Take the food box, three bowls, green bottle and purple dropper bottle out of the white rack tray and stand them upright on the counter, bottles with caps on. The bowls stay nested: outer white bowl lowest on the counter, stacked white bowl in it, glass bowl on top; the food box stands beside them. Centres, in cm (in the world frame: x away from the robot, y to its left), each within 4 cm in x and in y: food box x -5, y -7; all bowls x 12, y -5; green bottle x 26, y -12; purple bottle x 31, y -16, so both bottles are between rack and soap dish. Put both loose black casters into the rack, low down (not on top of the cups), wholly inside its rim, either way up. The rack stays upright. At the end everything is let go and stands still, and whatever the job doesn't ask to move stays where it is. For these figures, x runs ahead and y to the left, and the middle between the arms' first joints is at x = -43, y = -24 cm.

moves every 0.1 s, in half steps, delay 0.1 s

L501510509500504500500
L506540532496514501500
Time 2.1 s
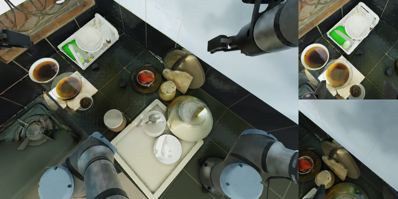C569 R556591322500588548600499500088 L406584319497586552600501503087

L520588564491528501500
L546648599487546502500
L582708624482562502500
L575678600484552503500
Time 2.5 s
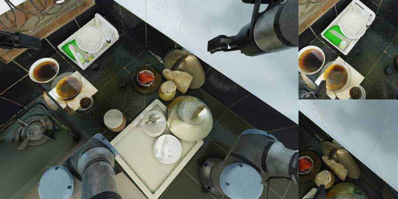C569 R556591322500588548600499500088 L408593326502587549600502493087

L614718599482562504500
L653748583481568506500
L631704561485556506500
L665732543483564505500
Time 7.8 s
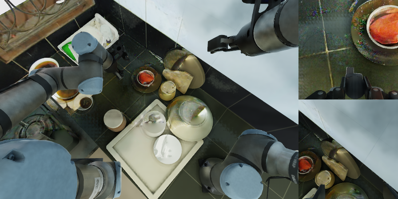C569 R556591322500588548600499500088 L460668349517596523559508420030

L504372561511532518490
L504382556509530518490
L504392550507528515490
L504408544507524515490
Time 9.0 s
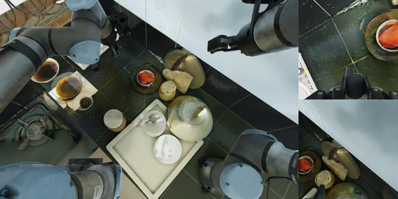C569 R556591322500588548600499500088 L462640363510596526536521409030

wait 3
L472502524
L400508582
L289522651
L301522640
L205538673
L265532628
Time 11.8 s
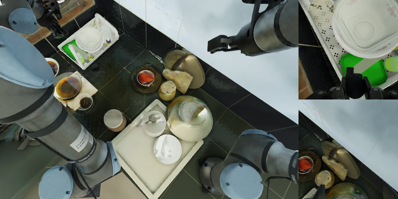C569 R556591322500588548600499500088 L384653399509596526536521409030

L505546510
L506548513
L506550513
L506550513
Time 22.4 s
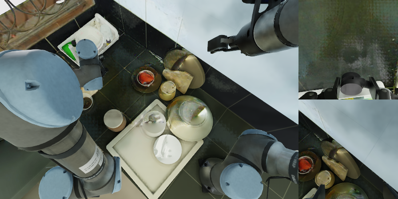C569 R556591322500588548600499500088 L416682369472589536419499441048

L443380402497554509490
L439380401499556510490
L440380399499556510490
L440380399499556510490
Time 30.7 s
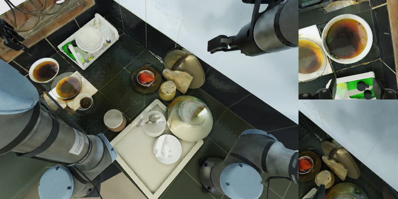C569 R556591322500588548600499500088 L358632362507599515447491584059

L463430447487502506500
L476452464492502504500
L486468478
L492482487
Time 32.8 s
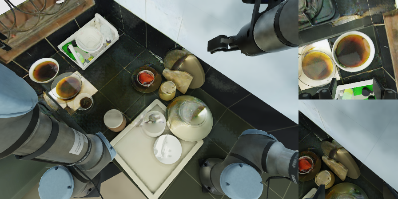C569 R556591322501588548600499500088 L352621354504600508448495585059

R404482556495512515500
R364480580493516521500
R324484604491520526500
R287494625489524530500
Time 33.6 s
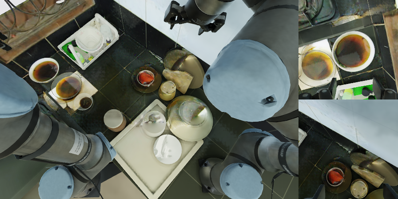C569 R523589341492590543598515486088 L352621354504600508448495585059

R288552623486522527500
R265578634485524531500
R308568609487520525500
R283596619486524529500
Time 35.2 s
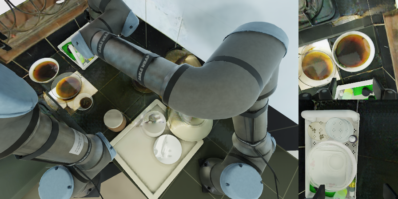C569 R435641389469591528574542448088 L352621354504600508448495585059

R466544512496504505500
R483522507
R490510503
R494506500
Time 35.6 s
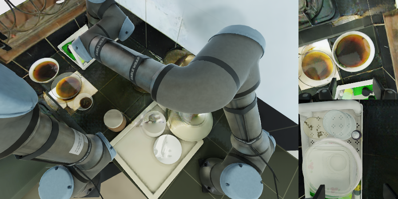C569 R429650392466590527571543445088 L352621354504600508448495585059

R496502501
hold
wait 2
R492512504500500500460
R487522506500500500460
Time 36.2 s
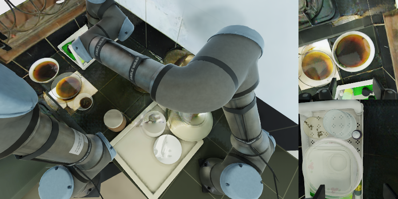C569 R428650392466590527571543445088 L352621354504600508448495585059

R484532509500500500460
R482536511
R479540512500500500460
R481536512500500500460
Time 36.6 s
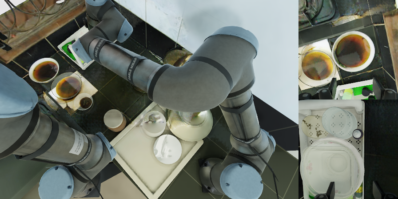C569 R427653393466590527571543444062 L352621354504600508448495585059

R481538512500500500468
R483540513500500500467
R483542513500500500474
R483542513500500500488
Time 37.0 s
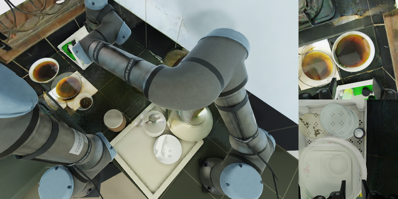C569 R425658394466590526571543444023 L352621354504600508448495585059

R483544513
R486536510
R489530509
R492522506
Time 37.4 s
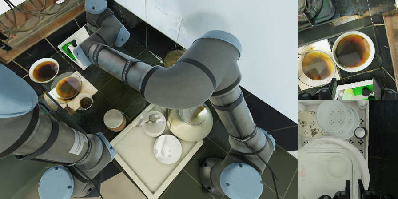C569 R423663396466590526571543444015 L352621354504600508448495585059

R494516504500500500485
R497510503500500500485
R497508501500500500485
R497506501
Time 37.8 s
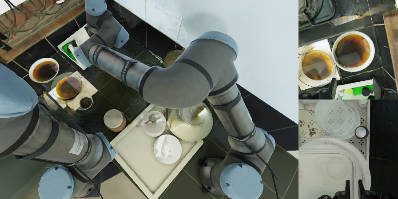C569 R422665396466590526571543444015 L352621354504600508448495585059

R499502502500500500494
hold
R506472496
R512442489
R520412486
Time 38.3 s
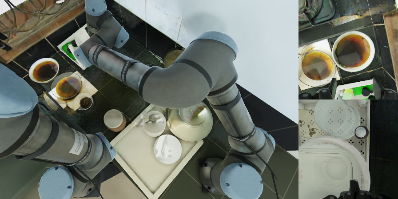C569 R422665396466590526571543444003 L352621354504600508448495585059

R523388483
R542392470
R561402458
R578412447
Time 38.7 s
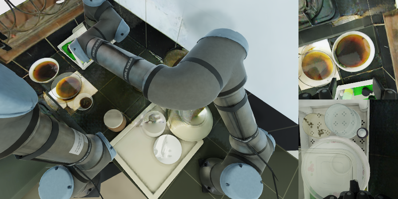C569 R424655395466590526571543444003 L352621354504600508448495585059

R591418440
R587430444
R579438449
R563452460
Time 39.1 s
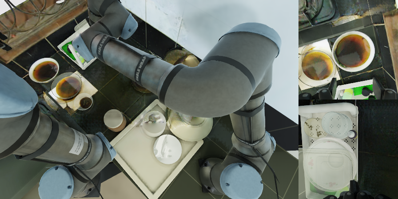C569 R434643388466590526571543444003 L352621354504600508448495585059

R549462468
R534474480
R521484488
R513490494
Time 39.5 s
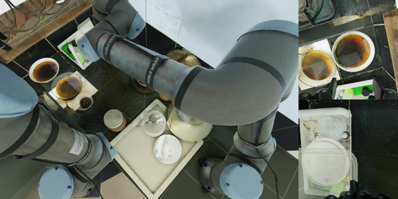C569 R440639384466590526571543444003 L352621354504600508448495585059

R507494498
R506496500
R504496499
R504498499
R504498501
R504498501
R504498501
R504498501
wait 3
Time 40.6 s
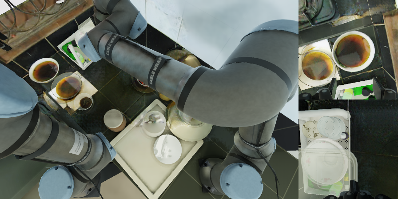C569 R441638383466590526571543444003 L352621354504600508448495585059

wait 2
R501506490500498500498
R504524463499490496498
R512552424497476490498
R524582375495462483498
R540612330495448479498
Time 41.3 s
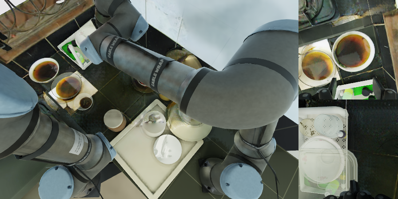C569 R442641379467591525574541447003 L352621354504600508448495585059

R562634293492436474498
R555608331495448479498
R571616315493444478498
R589620306493440478498
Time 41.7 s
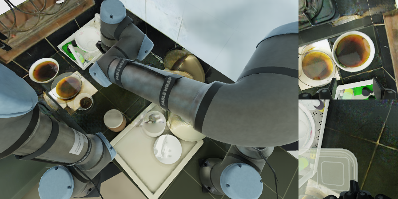C569 R447653361470594516586534462003 L352621354504600508448495585059

R606626293491436478498
R587598335493450483498
R590590345493452485498
R583576366494458487498
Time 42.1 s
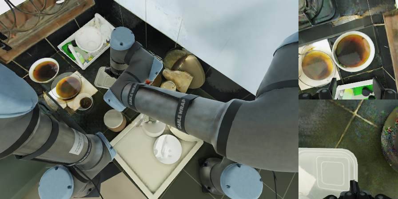C569 R458667338476597507596525484003 L352621354504600508448495585059

R570562391495466490498
R550544424496476494498
R531526454497486497498
R516514474499492497498
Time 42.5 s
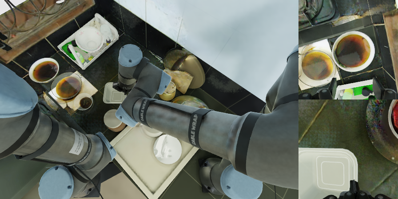C569 R467675323480598501598520499003 L352621354504600508448495585059

R506508487
R503504492
R499502496
hold
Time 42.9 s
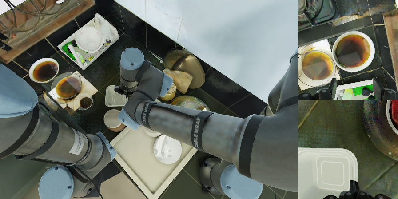C569 R469677320481598500598519502003 L352621354504600508448495585059

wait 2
R498510499
R500518500
R500520500
R500522500
R500516500
R500512500
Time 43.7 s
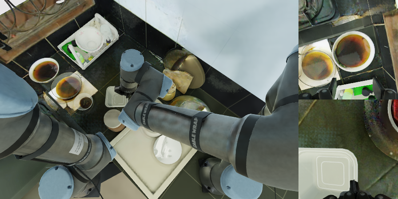C569 R469678320481598500598519502003 L352621354504600508448495585059

R500510500500500500534
R500508500500500500534
R502506501500500500534
R502504501500500500534
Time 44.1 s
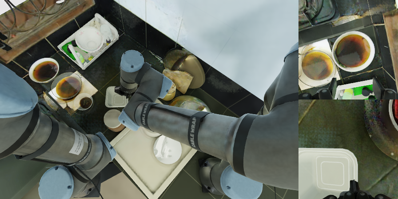C569 R469679320481598500598519502003 L352621354504600508448495585059

R506472500500502500524
R513440500500502500508
R513440500
R509450503
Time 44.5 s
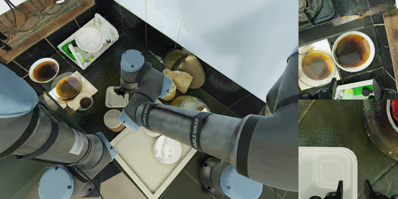C569 R470677320481598500598519502036 L352621354504600508448495585059

R507468505
R503482503
R501490503
R501496503
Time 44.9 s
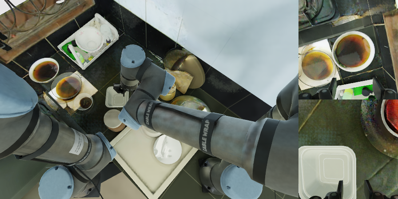C569 R471673320481598500598519502036 L352621354504600508448495585059

hold
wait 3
R484494522501506504500
R442486571506520513500
R384474644512540525500
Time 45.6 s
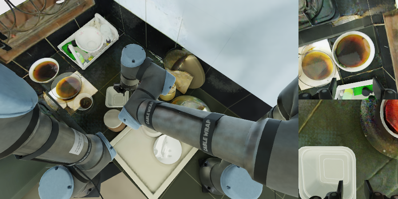C569 R471672320481598500598519501036 L352621354504600508448495585059

R331464723518562538500
R355470697515554535500
R339466745517566544500
R383476684512550534500
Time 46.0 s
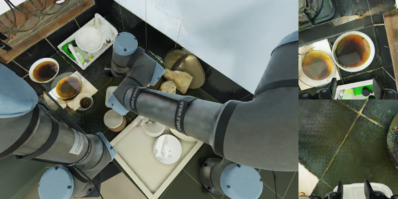C569 R454668341470595511593532483036 L352621354504600508448495585059

R374474723513560543500
R379476744515564548500
R406482698511552540500
R420484694511550540500
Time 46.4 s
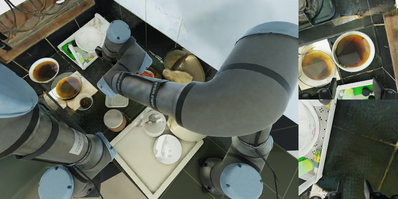C569 R439665367459587525580548464036 L352621354504600508448495585059

R442490654508540532500
R460494609505528523500
R476496568503518516500
R488500536501510509500
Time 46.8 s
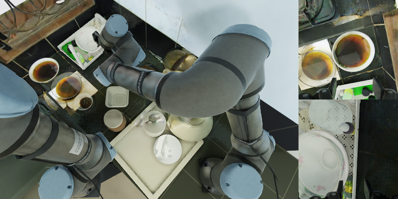C569 R431663387452580536565560453036 L352621354504600508448495585059

R494502517501504504500
R497502508
R499502504
hold
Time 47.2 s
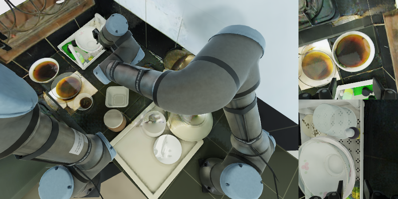C569 R430663390451578538562562452036 L352621354504600508448495585059

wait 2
R492512506
R488520511
R485522512
R482528515
R480532516
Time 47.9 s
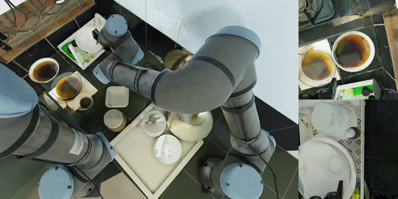C569 R429664391451578538562562452036 L352621354504600508448495585059

R479534518
R477536517
R477538517
R477538517
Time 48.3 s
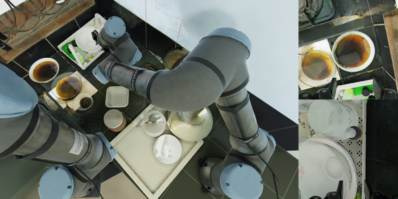C569 R426668393451578538562562452036 L352621354504600508448495585059

R476538519
R474538519
R480530514
R483524511
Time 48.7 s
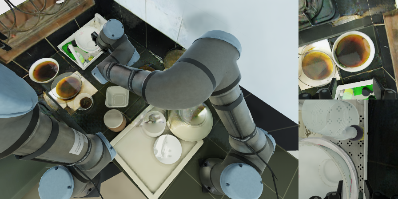C569 R423673396451578538562562452036 L352621354504600508448495585059

R489518507
R492512504500500500464
R493508502500500500464
R496506501500500500464
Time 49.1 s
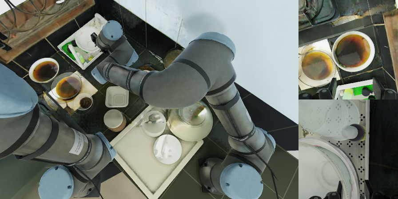C569 R422676397451578538562562452036 L352621354504600508448495585059

R496504501
R498502499500500500475
R498502499500500500483
R499500497500500500483
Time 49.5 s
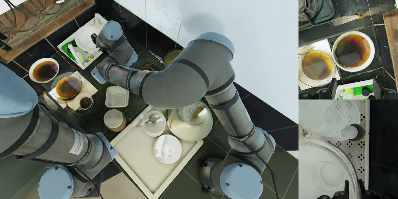C569 R421676397451578538562562452017 L352621354504600508448495585059

R499498497500500500483
R504482495
R506468494
R510454491
R510442489
R512436489
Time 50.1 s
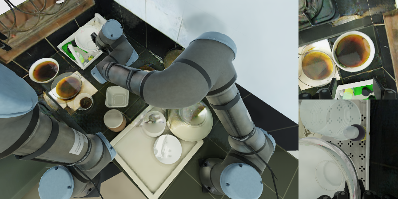C569 R422674397451578538562562452017 L352621354504600508448495585059

R512432489
R524432474
R533432461
R539440454
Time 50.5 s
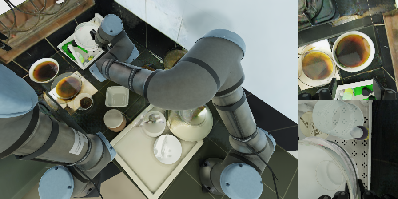C569 R424667395451579538562562452016 L352621354504600508448495585059

R539446450
R532456458
R524462466
R516472478
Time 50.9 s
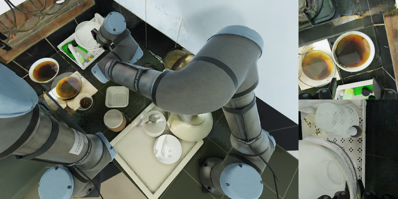C569 R428661390451579538562562451016 L352621354504600508448495585059

R509480486
R505486491
R502488494
R499490497
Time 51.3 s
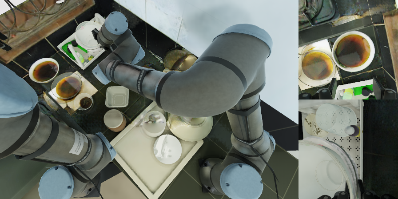C569 R430659388451579538562562452016 L352621354504600508448495585059

R498492499
R498494499
R498496499
R498496499
R503498491
R517506468498502499490
R541516436497504497490
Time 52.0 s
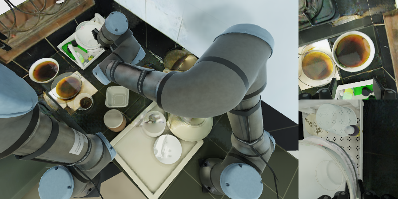C569 R431659387451579538562562452016 L352621354504600508448495585059

R569530399496506494490
R600542365496508494490
R625550340494510494490
R644554330494510494490
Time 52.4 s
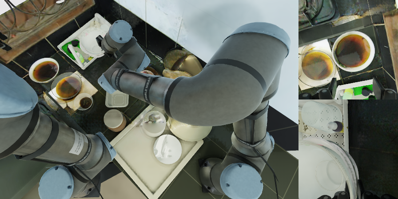C569 R436662379453580538562560450016 L352621354504600508448495585059

R649552334494510494490
R640548352496510494490
R612536386498508495490
R577524425499506496490
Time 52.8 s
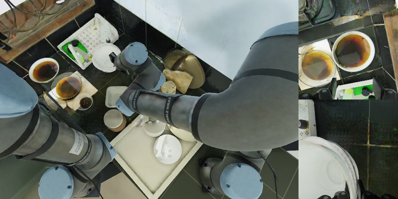C569 R455669357457582537561557445016 L352621354504600508448495585059

R545514456
R522506478
R510502489
R504500495
